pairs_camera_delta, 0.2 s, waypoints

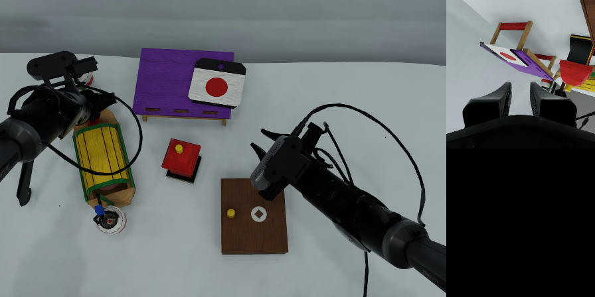R 70 -12 680, -56 -49 66, -58 81 10, 23. L -275 -82 763, -16 -13 98, -95 29 -11, 21. Camera 791, 0 -36 -93

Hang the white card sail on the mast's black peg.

R: position x=-2 y=-16 z=+13 rotation rx=-5.2 ry=+1.6 rz=+7.4 grip=+1 | L: position x=+9 y=+4 z=-32 rotation rx=+0.0 ry=+0.3 rz=-0.7 grip=+1
